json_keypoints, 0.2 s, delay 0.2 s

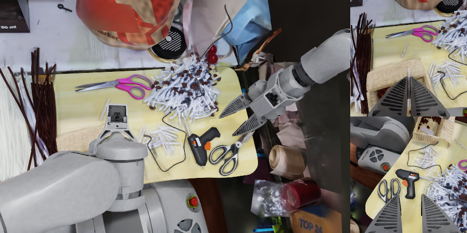R 491 -352 112, -14 32 -94, 93 37 -1, 54. L 514 -17 101, 30 -6 -95, -22 -98 -1, 3. Camera 388 38 799, 21 -31 -93, -26 -93 26
{"right": {"points": [507.3, -390.7, 224.4, 456.4, -365.4, 112.5, 524.9, -338.0, 111.9]}, "left": {"points": [477.6, -9.8, 215.3, 511.1, -28.5, 101.0, 516.1, -5.9, 101.1]}}

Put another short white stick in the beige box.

{"right": {"points": [507.5, -390.9, 224.4, 455.9, -365.8, 112.5, 525.5, -338.0, 111.8]}, "left": {"points": [429.9, -19.4, 190.8, 463.5, -38.5, 76.8, 468.6, -19.2, 76.8]}}
